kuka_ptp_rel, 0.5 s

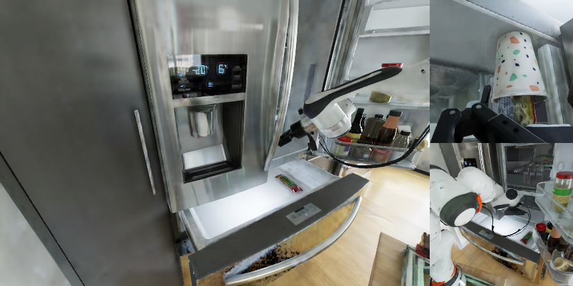R joints 85 -30 -104 -129 31 172 -75, 631 -221 117, 71 20 -67, -25 97 2, 88. Camera 257 531 499, 66 -61 -43, -69 -73 -2

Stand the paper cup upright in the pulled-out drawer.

PTP_REL {A1 0.19, A2 0.47, A3 -0.24, A4 0.23, A5 0.60, A6 -0.47, A7 -0.33}
